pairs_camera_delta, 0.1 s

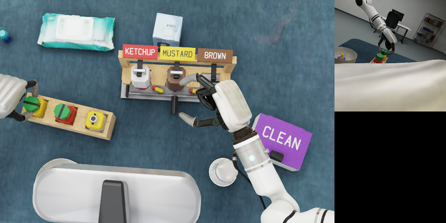R 36 -24 887, -100 -3 8, 1 -98 -20, 59, tips -21 87 129, -33 141 146, -32 81 87, -42 81 67, -56 83 55. L -339 -18 1030, 37 25 89, 24 -95 17, 34, tips -3 93 122, 13 127 146, 18 80 84, 35 78 77, 50 82 63. Camera 1124, 0 -18 -98

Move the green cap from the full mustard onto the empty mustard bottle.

R: rotation rx=+0.0 ry=+0.1 rz=+0.0 grip=+5 thumb thumb_x=+0 thumb_y=+0 thumb_z=+0 index index_x=+0 index_y=-1 index_z=+0 | L: position x=+0 y=+0 z=+1 rotation rx=+0.1 ry=+0.1 rz=-0.1 grip=-34
